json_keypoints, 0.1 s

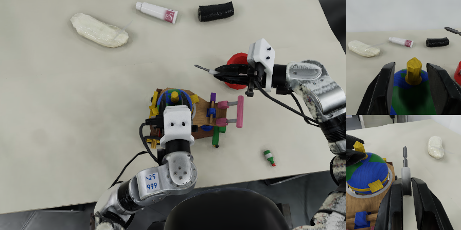R 369 -89 208, 36 89 -28, 93 -37 -1, 10. L 329 16 203, 99 -6 -9, -6 -100 -2, 34. Camera 94 49 686, 37 -5 -93, -13 -99 0
{"right": {"points": [326.4, -196.0, 241.6, 355.3, -83.4, 208.5, 382.8, -94.5, 208.3]}, "left": {"points": [209.3, 22.6, 212.9, 327.1, -11.1, 202.0, 330.2, 43.1, 203.3]}}

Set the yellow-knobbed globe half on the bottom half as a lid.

{"right": {"points": [326.3, -196.1, 241.6, 359.9, -85.3, 208.5, 378.4, -92.8, 208.4]}, "left": {"points": [188.5, 32.6, 220.1, 303.4, -10.5, 208.8, 310.7, 44.6, 210.4]}}
